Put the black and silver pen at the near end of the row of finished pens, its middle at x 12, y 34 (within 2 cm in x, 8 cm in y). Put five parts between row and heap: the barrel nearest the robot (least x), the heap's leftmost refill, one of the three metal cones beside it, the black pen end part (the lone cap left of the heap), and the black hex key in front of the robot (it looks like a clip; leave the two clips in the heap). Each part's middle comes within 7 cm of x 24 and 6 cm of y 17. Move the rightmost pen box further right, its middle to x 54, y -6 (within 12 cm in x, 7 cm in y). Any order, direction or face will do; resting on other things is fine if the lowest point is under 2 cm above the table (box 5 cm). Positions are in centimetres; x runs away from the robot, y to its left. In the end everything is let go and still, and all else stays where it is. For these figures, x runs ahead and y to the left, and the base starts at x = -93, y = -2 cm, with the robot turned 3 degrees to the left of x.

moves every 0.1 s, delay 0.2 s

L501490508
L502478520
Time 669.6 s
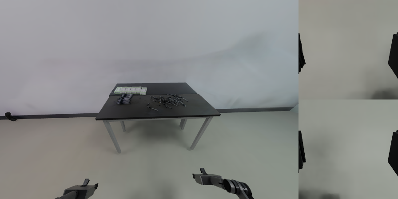C535 R599722300497594534600503500072e606628206 L390724286500593537600501500072e389623194 E500535

R500499502 L505465532
L506455538e484506523
L507448541e482506527
L506445540
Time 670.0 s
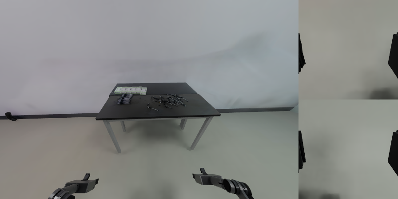C535 R599722300497594534600503500072e606628206 L392715293499594535600501500072e388625198 E500535

L506444537
L507442536
L507440533501504500500
L508439530500507501500
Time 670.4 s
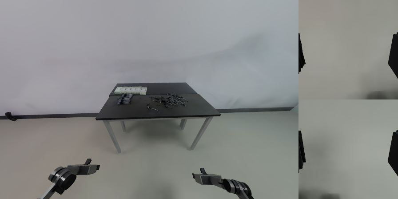C535 R599722300497594534600503500072e606628206 L394692307499594535600501500072e383628212 E500535

L507438526496516503500
L508436524493526504500
L505434523493527505500
L505434520493526505500
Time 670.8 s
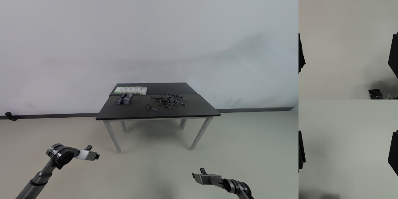C535 R599722300497594534600503500072e606628206 L398668316502596527598503480072e380628236 E500535

L506434516493526504500
L507433513493526504500
L505434511494525504500
L506437508494524503500
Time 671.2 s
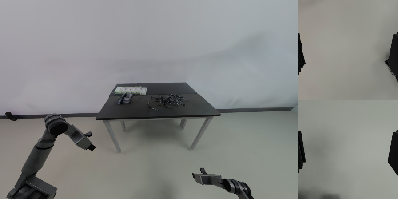C535 R599722300497594534600503500072e606628206 L400641321504599511581504441072e378617268 E500535

L505451506495518503500
L505464505497513502500
L502481503499507501500e498482513
L501493503e492492504
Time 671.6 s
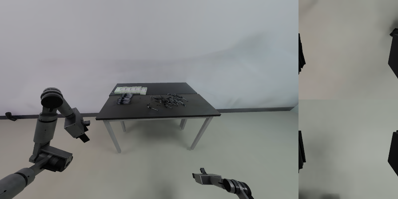C535 R599722300497594534600503500072e606628206 L402618323500600500557500418072e384602290 E500535

L499498501
L500499501
hold
hold
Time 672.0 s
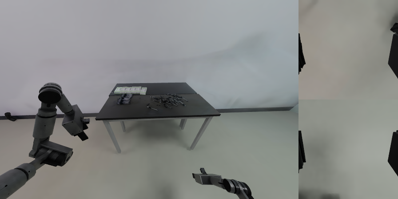C535 R599722300497594534600503500072e606628207 L403615324499600500553500415072e383598293 E500535

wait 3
B505500495
B510500490
B515500485
B518500483
B519501482
B519501482
B519500482
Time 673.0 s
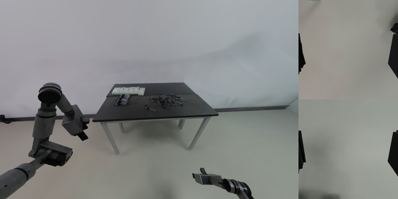C534 R597718301497594534600503499072e603624208 L401611327499600500553500415072e381594296 E500535

B519500482
B518500482
B518500482
B518500482
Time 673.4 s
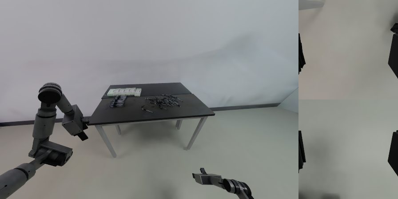C535 R599724303497594534600503500072e607629209 L403616326499600500554500416072e383600294 E500535

B519500482
B519500482
B519500482
B519499482
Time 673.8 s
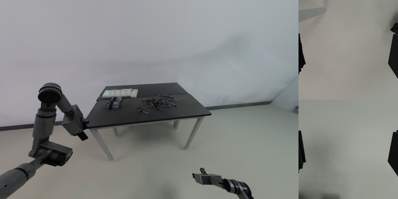C535 R598724301498594534600503499072e605629207 L402616327499600500553500415072e382600295 E500535

B519499482
B519499481
B518499481
B518500481
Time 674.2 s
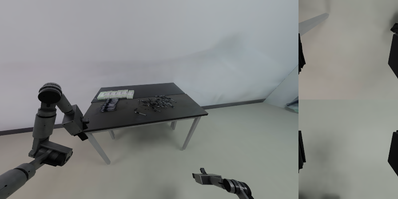C535 R595725301498594534600503498072e601631207 L399618328499600500552500415072e379601296 E500535

B518500482
B519500482
B519499482
B519499482
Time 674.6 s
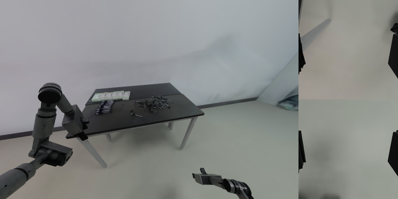C535 R600723296497594534600503499072e606629203 L403616322499600500553500415072e384599290 E500535

B519499482
B519500481
B519500481
B519500482
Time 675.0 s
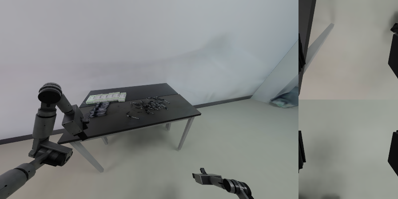C536 R599722303497594534600503499072e606628210 L403615328499600500553500415072e383598296 E500535

B519499482
B519499482
B519499482
B519500482
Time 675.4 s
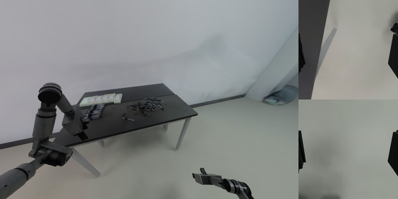C535 R600724298497594534600503499072e606630204 L404617323499600500553500415072e384600292 E500535

B518500481
B518500482
B518500482
B519499482
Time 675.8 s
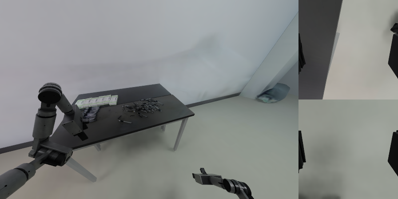C534 R596723302497594534600503499072e603628209 L400615327499600500553500415072e380599296 E500535

B519499482
B519499481
B519500481
B519500482
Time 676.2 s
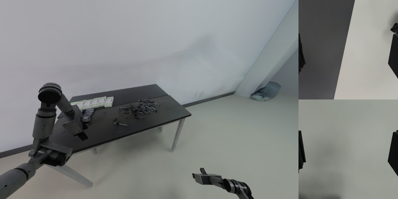C535 R595724301497594534600503500072e602629208 L399616326499600500553500415072e379600294 E500535

B519500482
B519500482
B519500482
B519500482
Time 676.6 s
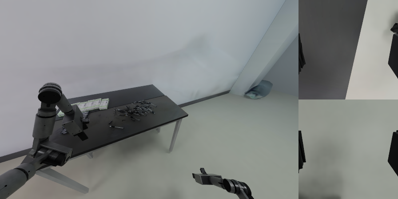C535 R596724301498594534600503499072e603630207 L400617327499600500553500415072e380600296 E500535

B519499482
B519499481
B519499482
B518500482
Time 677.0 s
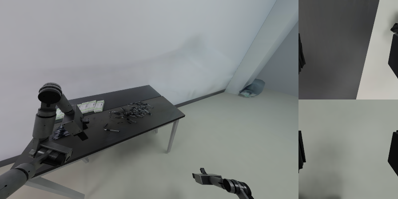C535 R599723300497594534600503499072e605629206 L403616325499600500553500415072e383599294 E500535

B518500482
B518500482
B519500482
B519500481
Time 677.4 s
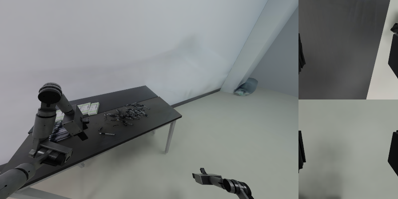C535 R598727298497594534600503500072e605633205 L401620321499600500554500416072e382603289 E500535

B519500481
B519500482
B519499482
B519499482
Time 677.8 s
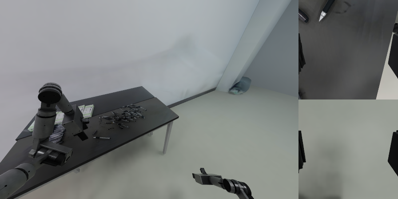C534 R598724303497594534600503500072e605630210 L402617328499600500553500415072e382600296 E500535

B519499482
B519500482
B519500482
B519500481
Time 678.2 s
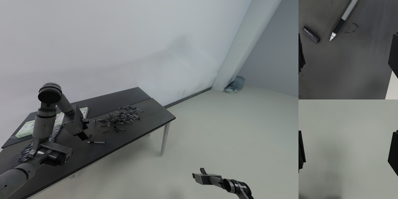C535 R599725301497594534600503499072e606630207 L403617326499600500553500415072e383601294 E500535

B519500481
B519500481
B519500482
B514500487
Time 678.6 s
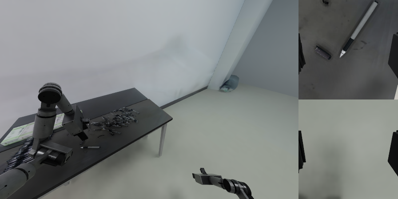C535 R599725301497594534600503500072e607631208 L403618324499600500554500416072e383601293 E500535

B509500492
hold
hold
hold
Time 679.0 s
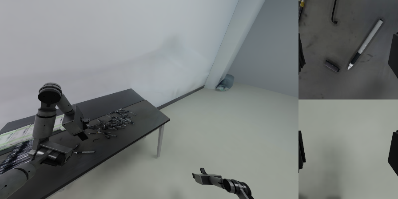C535 R595723304497594534600503499072e601629210 L398616329499600500553500415072e378599297 E500535

hold
hold
L502509493500508500468
L503519485500517500468
L504529476499526500491
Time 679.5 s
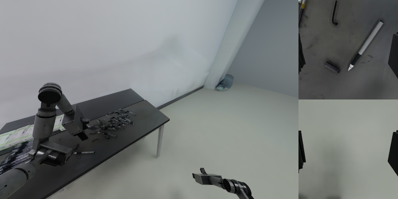C535 R594723304497594534600503499072e601629210 L398616328499600500551500414061e377600296 E500535

L506535469499532500500e469516470
L504528475499524500500e471509476
L500520483499516501500
L500511492499508501500
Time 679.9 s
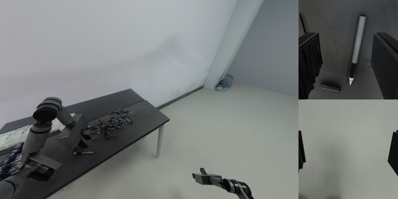C535 R594723304497594534600503499072e601629210 L401628318500600500515500401042e370606287 E500535

L499503497
L500500500
hold
L493509500500500500483
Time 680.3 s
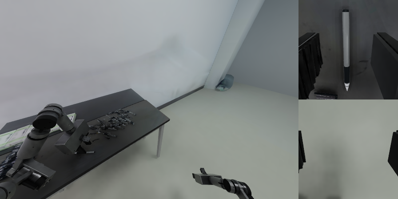C535 R594723304497594534600503499072e601629210 L401632315500600499504499400042e366608283 E500535

L486519500501500500483
L484524499500500500495
L483526498
L489522498
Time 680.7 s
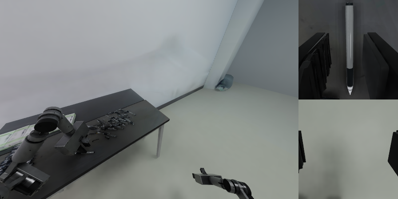C535 R594723304497594534600503499072e601629210 L398637316500600500503500400027e362609279 E500535

L496517498
L499512499
L499508499
L499504500501500501482
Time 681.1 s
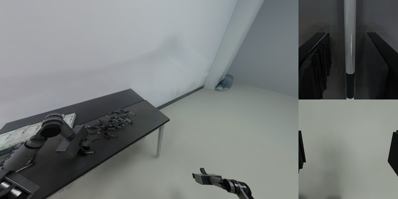C535 R594723304497594534600503499072e601629210 L394645316500600500504500400026e357611272 E500535

L500501500500500501482
hold
hold
hold
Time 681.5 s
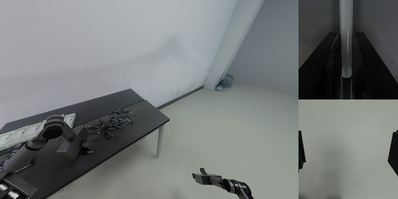C535 R594723304497594534600503499072e601629210 L393647315499600500504500400008e356611271 E500535

hold
L500491500
L500483500
L500478501
L501476501
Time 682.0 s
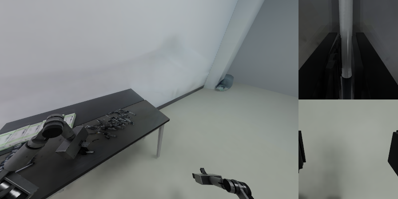C535 R594723304497594534600503499072e601629210 L393645315498600499504499400008e357610273 E500535

L501486501
L501496501
hold
hold
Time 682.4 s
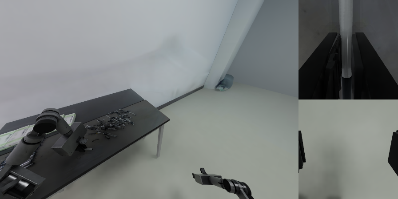C535 R594723304497594534600503499072e601629210 L394638315499600500503500400008e358609277 E500535

L488495496
L476489491
L457492495501495500500
L443496500501489500500
L435499494500486500500
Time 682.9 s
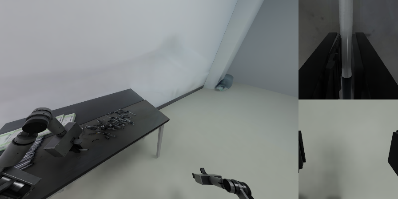C535 R594723304497594534600503499072e601629210 L387635313499600500505500400008e354607274 E500535

L435501489499487500500
L435502483499486500500
L437502480500486500500
L439502474500487500500
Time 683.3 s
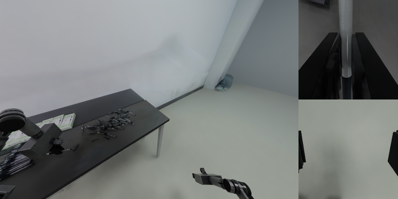C535 R594723304497594534600503499072e601629210 L360635310500600500523500403008e340604260 E500535

L441502469499486501500
L444502465499485500500
L446502463500485500500
L457510466500486500500
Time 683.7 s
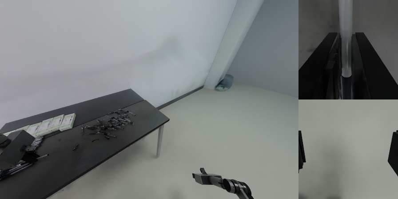C535 R594723304497594534600503499072e601629210 L334635300499600500543501410008e333602244 E500535

L469517471499488500500
L482522483499494500500
L491525493
L497518497
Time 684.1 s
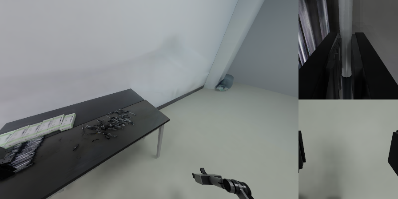C535 R594723304497594534600503499072e601629210 L317640287499600500559501419008e333604231 E500535

L500511499
L500505500500500500512
L500501499500500500512
hold
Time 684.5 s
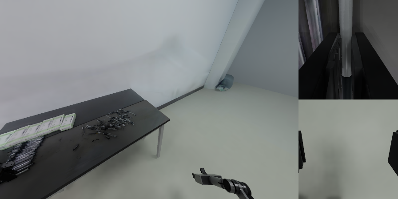C535 R594723304497594534600503499072e601629210 L316647286499600500559500420012e335606228 E500535

hold
hold
hold
hold
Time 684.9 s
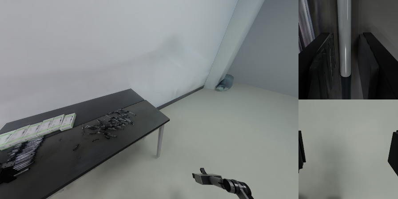C535 R594723304497594534600503499072e601629210 L316647286499600500559500420019e335606228 E500535

L500489500
L500477500
L507469511501495500521
L514466521501491500521
L525480533500488500500
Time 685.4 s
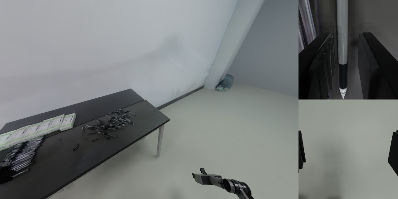C535 R594723304497594534600503499072e601629210 L316641286500600499561499421028e334604231 E500535

L535496543501484500500
L542501543501483500500
L544501539500483500500
L546501536500484500500
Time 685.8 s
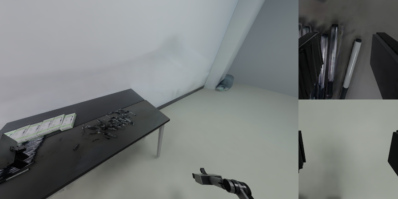C535 R594723304497594534600503499072e601629210 L329635300500600500577500436041e334604247 E500535

L548501534501484500500e523506537
L550501530501484499500e527507535
L552501527500484499500
L551500523500485500500
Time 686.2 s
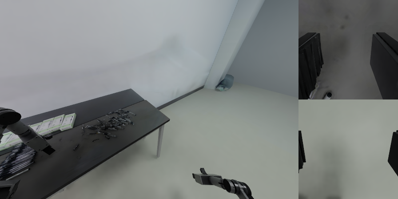C535 R594723304497594534600503499072e601629210 L348635315499600500591501459041e344607263 E500535

L549500519501486500500
L536500513501490500500
L523500507500493500500
L512500503500496499500
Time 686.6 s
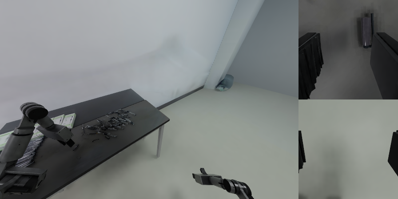C535 R595723304497594534600503499072e601629210 L369636324499600500598500480041e358610275 E500535

L504500501
hold
hold
hold
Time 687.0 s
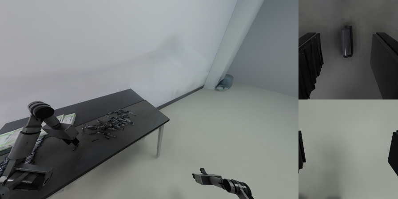C535 R594723304497594534600503499072e601629210 L373636325500600500599500485041e362611278 E500535

L499509497500499501488
L499517494500499501488
L499519493
L499518495499499500500
L500515497
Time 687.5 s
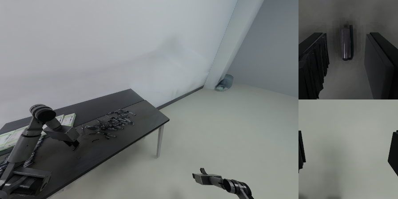C535 R594723304497594534600503499072e601629210 L373640324499600500599501486030e362613275 E500535

L500512498
L500509499
L500506500
L500503500500500500479
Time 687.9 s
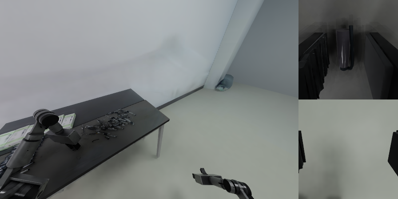C535 R594723304497594534600503499072e601629210 L373646323499600500599501487030e361615271 E500535

L500501500500500500479
L500500500500500500495
hold
hold
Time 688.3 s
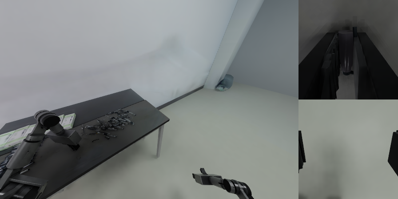C535 R594723304497594534600503499072e601629210 L373647323499600500599501487011e361616270 E500535

hold
L500491500
L500483500
L500478501
L500476501
L500486501
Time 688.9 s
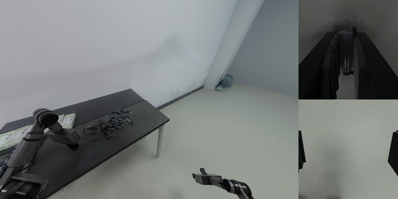C535 R594723304497594534600503499072e601629210 L373643322499600498599501487011e362615272 E500535

L500497501
hold
hold
hold
